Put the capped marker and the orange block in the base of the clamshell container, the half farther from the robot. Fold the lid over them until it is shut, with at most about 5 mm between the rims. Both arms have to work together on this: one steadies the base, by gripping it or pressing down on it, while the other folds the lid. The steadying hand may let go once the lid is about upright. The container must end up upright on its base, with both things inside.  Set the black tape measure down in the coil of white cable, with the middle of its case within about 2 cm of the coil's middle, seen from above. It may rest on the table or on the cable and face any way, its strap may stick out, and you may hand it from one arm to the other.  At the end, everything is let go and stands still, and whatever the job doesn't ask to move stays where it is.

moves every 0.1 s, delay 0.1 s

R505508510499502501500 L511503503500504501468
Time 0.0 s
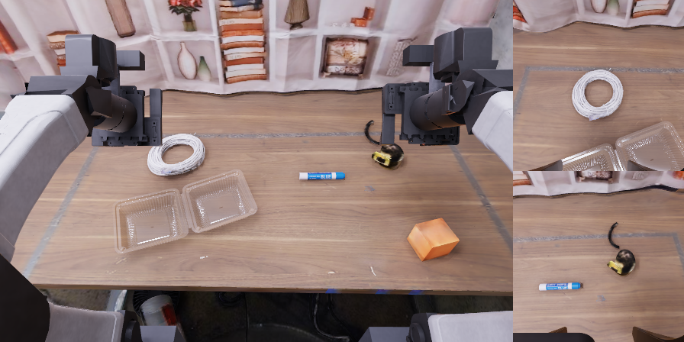C547 R569605368502569572600501497074 L442607371500569572600501500067

R510516520497505501500 L521505505501509501468
R515525530496507502500 L531508508501513502480
R518533536494509502500 L536513509501515503500
R518535537493510503500 L538518509500516503500
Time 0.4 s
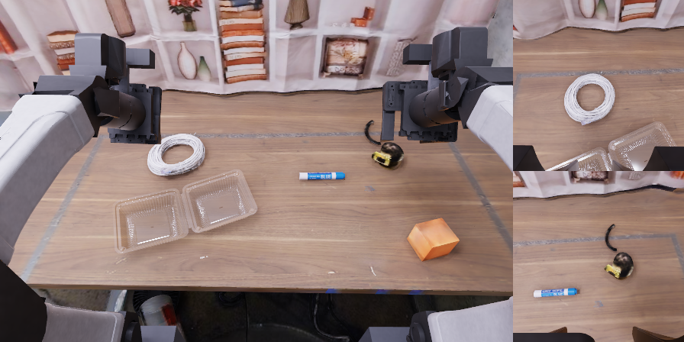C547 R572610375504571570600501493074 L449605373506566575600502490043

R513524528496508502500 L527521507498512503500
R514521529497508502500 L527527506496513504500
R517522530497509501500 L530532506495514504500
R521528535495511502500 L537535506494517504500
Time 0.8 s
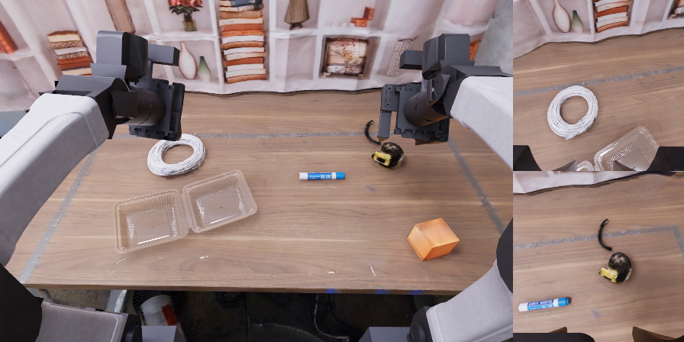C547 R575616384507574567599503487074 L458605376514563576598505479040

R517528527495509501500 L530533504494514504500
R517530524494510501500 L530532504495514504500
R517530526494510501500 L532530504496515504500
R520532533494511502500 L538532505496518504500
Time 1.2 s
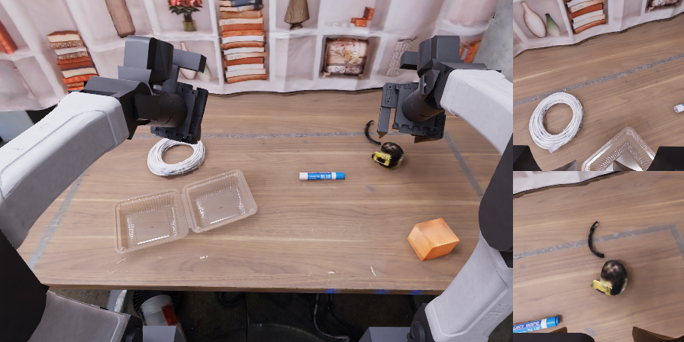C547 R580622393511576564598504479074 L467607378521563575594508467040

R518530524495509501500 L531531503495515503500
R517533522494510502500 L531530503495515504500
R516533523493510502500 L533528504496516504500
R518536531493511502500 L540528506497518504500
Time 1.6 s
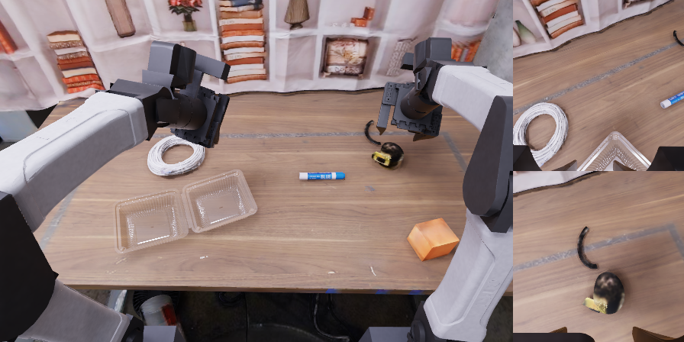C547 R584628403514578561596505472074 L476612380529565571589510455040

R516535519492509501500 L533524505497515503500
R515538512490509502500 L536519507499516503500
R514536510490509502500 L540515510500518502500
R513534512491509502500 L544514511501519502500
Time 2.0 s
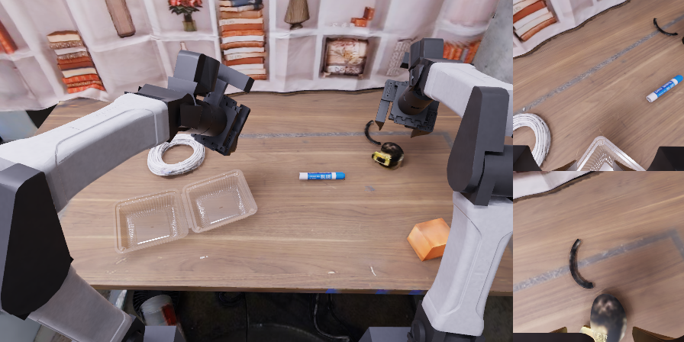C547 R588634412517579559594505465074 L485617381536566566581512443040

R510532502490507501500 L547518510500521503500
R506529491490505501500 L547521508500522504500
R504525486490504501500 L544520508500520503500
R504523487491503501500 L545521507500521503500
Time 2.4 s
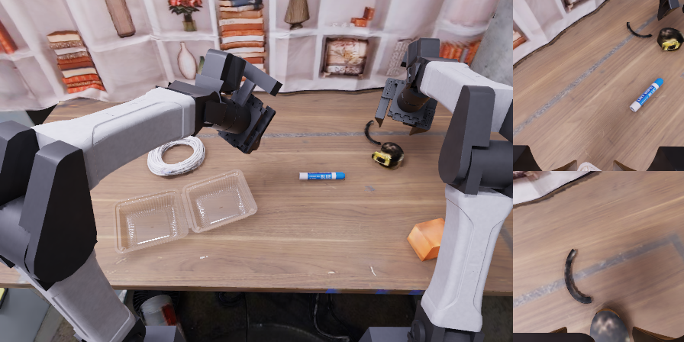C547 R590636416519579558592506462074 L499619385546566559569515429040

R504523487491503501500 L546522507500521504500
R504522488491503501500 L545521507500520504500
R503522488491503501500 L546523506499521504500
R504522488491503501500 L546524505499522504500
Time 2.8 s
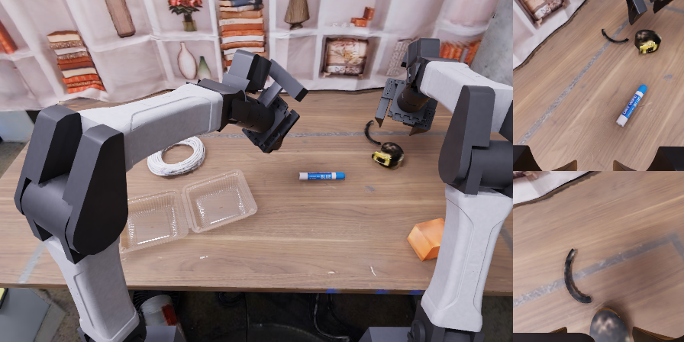C547 R590636416519579558592506462074 L511622388554566552555519419040

R504522488491503501500 L542525504498521504500
R504522488491503501500 L541531501497522505500
R504522489492503501500 L541537499497522506500
R504523489492503501500 L536539496496521507500
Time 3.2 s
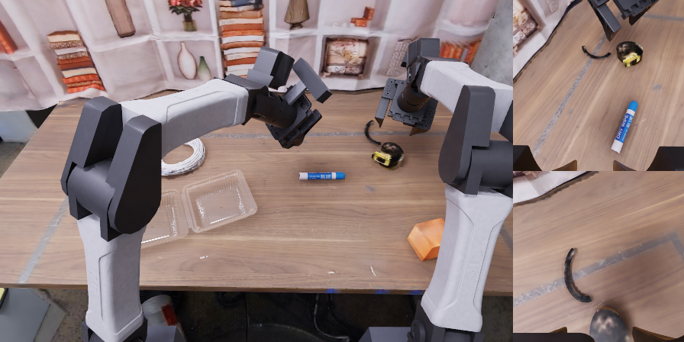C547 R590636416519579558592506462074 L524623394562563546540524412040

R504523489492503501500 L533545494495521508500
R504522489492503500500 L528546493494520508500
R504523489492503500500 L524546493494518507500
R504523489492502501500 L519544491494516507500
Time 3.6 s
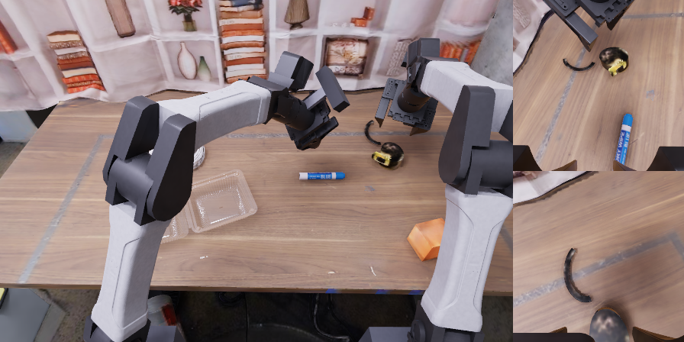C547 R590636416519579558592506461074 L534629397567565537525527407040

R503523489492502501500 L516541489493514507500
R503523489492502501500 L514538488493513506500
R503523489492502501500 L512536488494512506500
R503523489492502501500 L509536487493510506500
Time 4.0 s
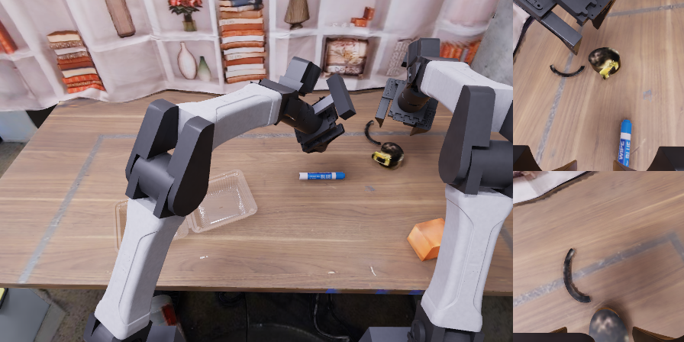C547 R590636416520579558592506461074 L538633398569566531515529405040

R503523489492502501500 L508535487493509506500
R502522489492502501500 L508535487493509505500
R502519490493502501500 L508536486493508505500
R500513492495501500500 L507536487492508505500
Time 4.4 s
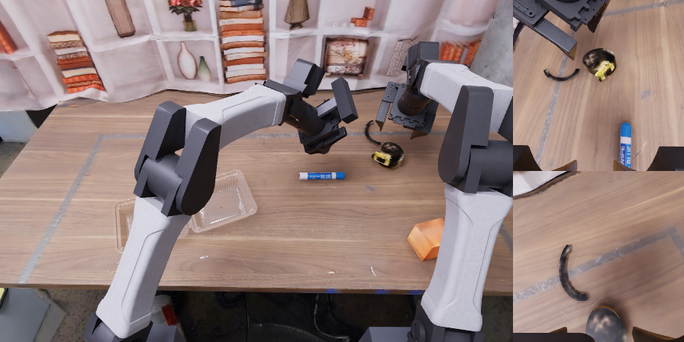C547 R591640414520582554592504460074 L541635399569566528510530405040

R500507495497501500500 L505533486492507505500
R500505496 L503531486492506505500
R500505496 L501529485492505505500
R500505496 L502528486493504505500
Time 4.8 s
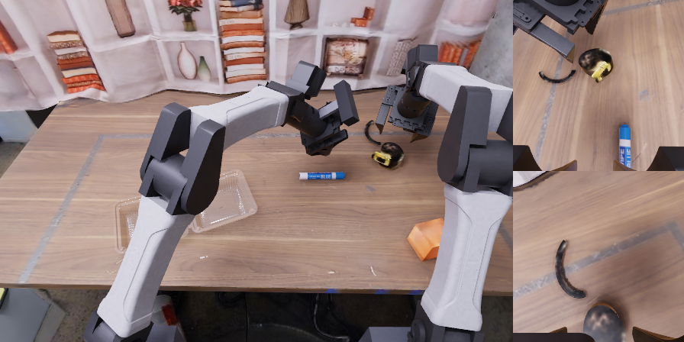C547 R591641414520582553591504460074 L542636399570567526508529405040

R500505496 L502529486493504505500
R500505496 L501530486492504505500
R500504497 L501530486492503505500
R499504497 L501530487492503505500
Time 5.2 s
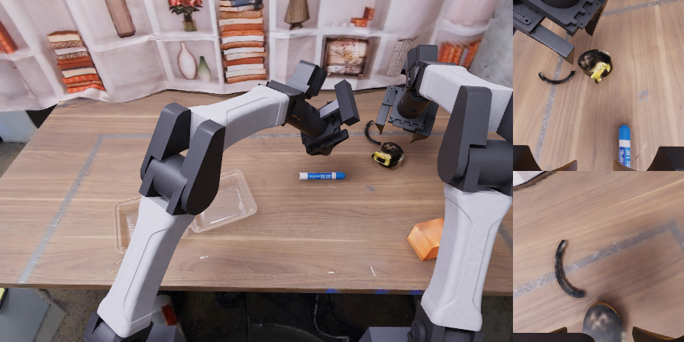C547 R591641413520583552591504459074 L542636399570567526507529405040

R499504498 L500530486492503505500
R499503498 L500530487492503505500
R499503499 L500530486492503505500
R499503499 L501530486493503505500
R499503499 L501530487493503504500
R499503499 L500530487493503504500
R499503499 L500530487493503505500
R499503499 L500530487493503505500
R499503499 L500530487493503504500
R499503499 L500530487493503505500
R499503499 L500530487493503505500
R499503499 L500530487493503505500
R499503499 L500530487493503505500
R499503499 L500530487492503504500
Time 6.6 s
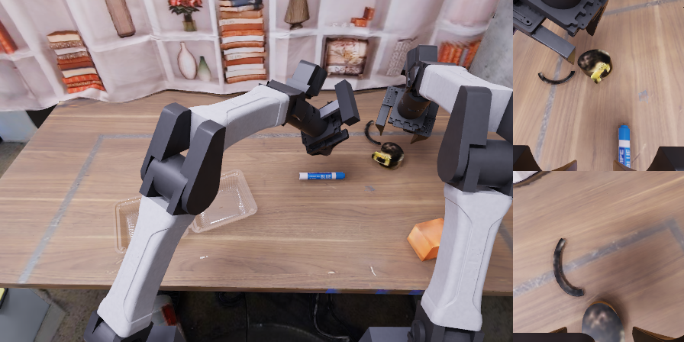C547 R591641413520583552591503459074 L542636399570567526507529405040

R499502499 L500528487493503504500
L499522489494502503500
L498514492496502502500
L498512493496502502500
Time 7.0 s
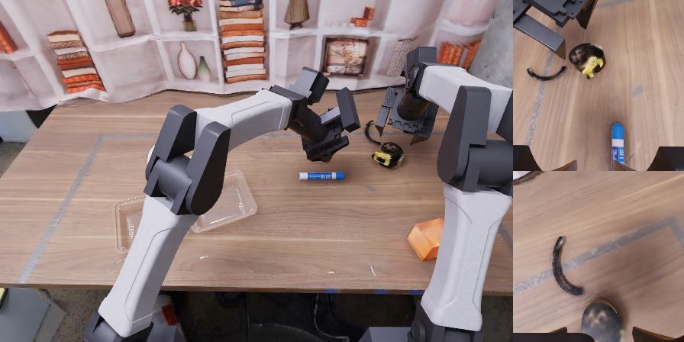C547 R591642413520583551591503459074 L542640397569569523505526404040

L498512493496502502500
R500510500498500500500 L502515490496502502500
R500521498495500501500 L506518489496503502500
R500531497493500501500 L507526488495503503500
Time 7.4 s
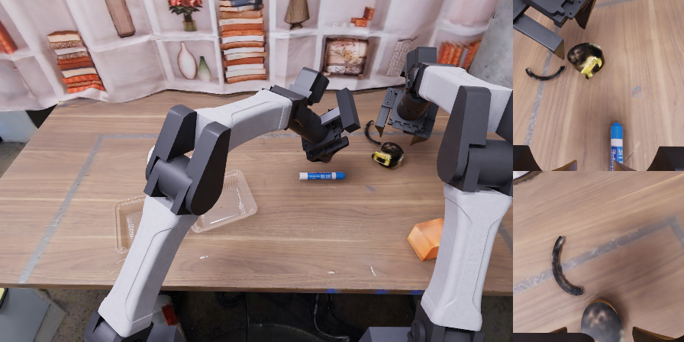C547 R591644412520584550591503459074 L543641396569569522504526404040

R499534496492500501500 L506532488494503504500
R500523497495500501500 L503529491494502504500
R500515498497500501500 L500526494495501503500
R500509499498500500500 L498522495495501503500
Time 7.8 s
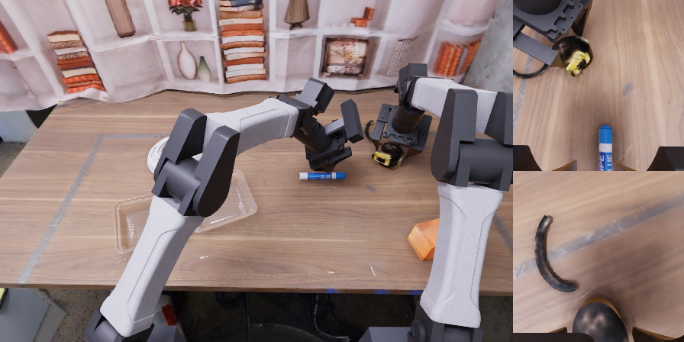C547 R590654410519589542591500459074 L544649394566573517502522402040

R500509500 L498520496496501502500
R500510500498500500500 L498520496496501502500
R500507500 L498519496496501502500
R500503502 L498518496496501502500
